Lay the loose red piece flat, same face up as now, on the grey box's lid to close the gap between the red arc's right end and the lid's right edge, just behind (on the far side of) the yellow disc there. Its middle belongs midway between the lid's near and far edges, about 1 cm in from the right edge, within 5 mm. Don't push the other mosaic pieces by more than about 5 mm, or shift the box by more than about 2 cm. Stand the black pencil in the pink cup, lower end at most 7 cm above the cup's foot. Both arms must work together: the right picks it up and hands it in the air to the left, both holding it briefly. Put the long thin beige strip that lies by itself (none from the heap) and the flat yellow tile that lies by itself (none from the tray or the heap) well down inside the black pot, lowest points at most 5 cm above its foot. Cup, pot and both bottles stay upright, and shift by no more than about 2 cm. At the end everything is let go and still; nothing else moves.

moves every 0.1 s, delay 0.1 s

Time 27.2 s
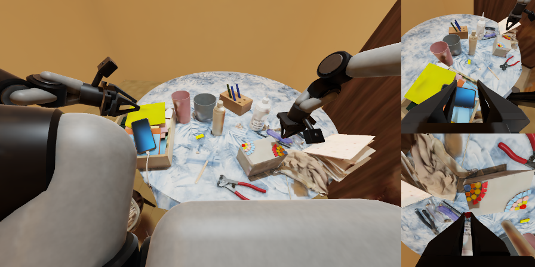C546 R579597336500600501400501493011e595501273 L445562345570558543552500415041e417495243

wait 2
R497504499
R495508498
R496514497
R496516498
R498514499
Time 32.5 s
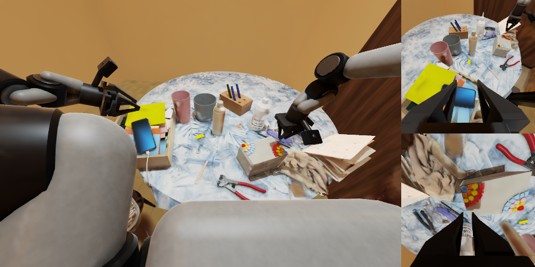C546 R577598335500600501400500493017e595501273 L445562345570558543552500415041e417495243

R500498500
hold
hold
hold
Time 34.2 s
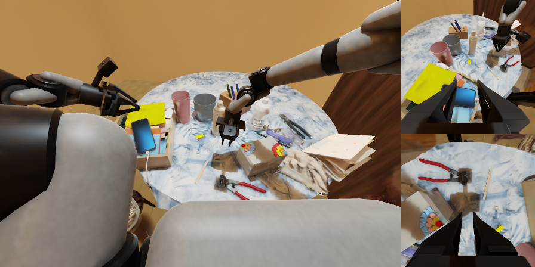C546 R519603332488595470405497530022e572507294 L446562345570558543552500415041e417495243

R454533493490509502500
R476540494491508501500
R491542496493507501500
R497532498495505501500
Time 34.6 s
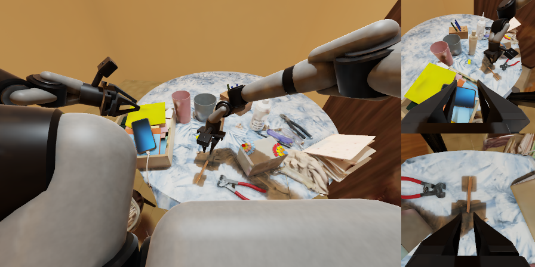C546 R504616330482590461409499541022e564519301 L445562345570558543552500415041e417495243

R498523499497504500500
R497511499
R497504500
R499502501
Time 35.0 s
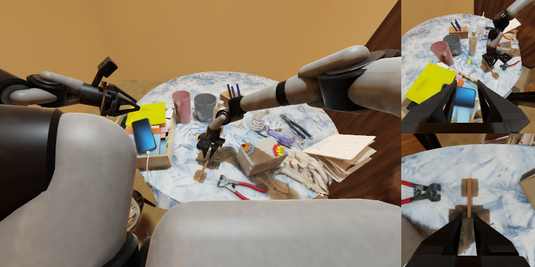C546 R504623330480588458411501545022e564526302 L446562345570558543552500415041e417495243

R499502501
R499502501
hold
hold
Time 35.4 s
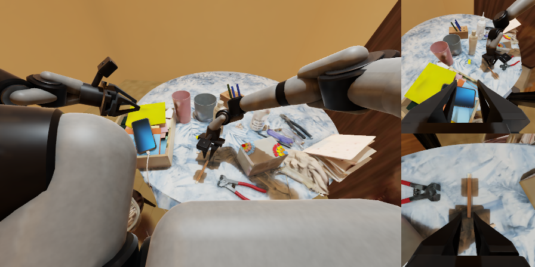C546 R504623330480588458411501545022e564526302 L446562345570558543552500415041e417495243

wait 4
R499508501
R499516501
R499518498
R499516497
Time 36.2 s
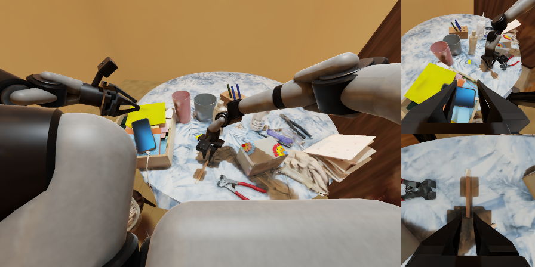C546 R504628331480589459411501546022e563529303 L446562345570558543552500415041e417495243

R499510498
R499506498
R499503498
R500504499
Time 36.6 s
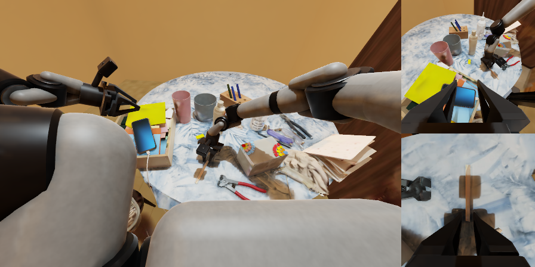C546 R504632331480589459411501546022e562532304 L446562345570558543552500415041e417495243

R500502499
hold
hold
hold
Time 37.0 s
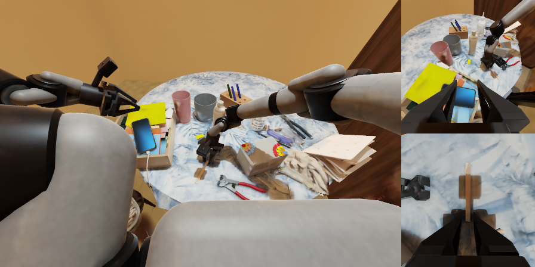C546 R504633331480589459411501546022e562533304 L446562345570558543552500415041e417495243

hold
R500500499500500500494
R499500499500500500494
R500500499500500500489
R501500499500500500490
R501499500500500500492
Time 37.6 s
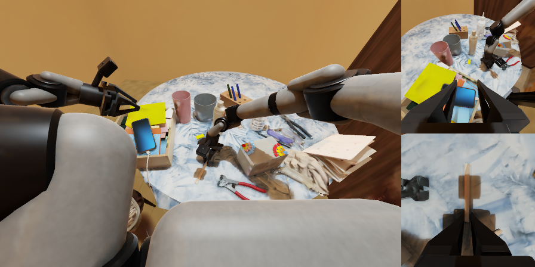C546 R503633331479589459411501546010e562533304 L446562345570558543552500415041e417495243

R502499501500501500495
R501499500500500500495
R500499500500500500495
R501499500500500500504
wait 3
R500490500
R500482500
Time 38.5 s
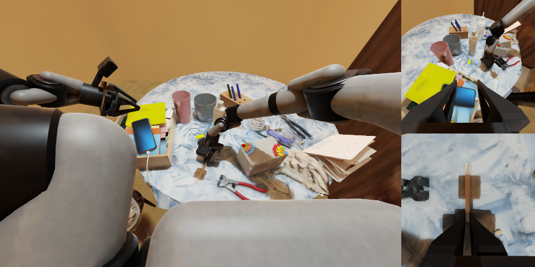C546 R504633330479589459411501546007e562532303 L446562345570558543552500415041e417495243

R501462503
R503447505
R509438512506501497500
R513436517511500495500
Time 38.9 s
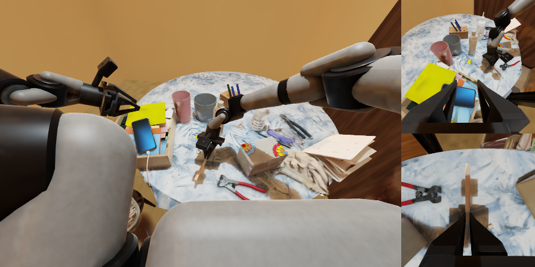C546 R504618330479589459411500545007e565522301 L446562345570558543552500415041e417495243

R517435519514499493500
R519436521514499493500
R519435521514499493500
R518435520514499494500
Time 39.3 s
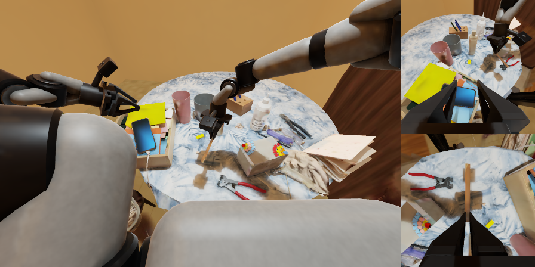C546 R510593337488596475410500543007e568503292 L446562345570558543552500415041e417495243

R516438517514499494500
R515441517513499494500
R513451513511499495500
R511459511509499496500
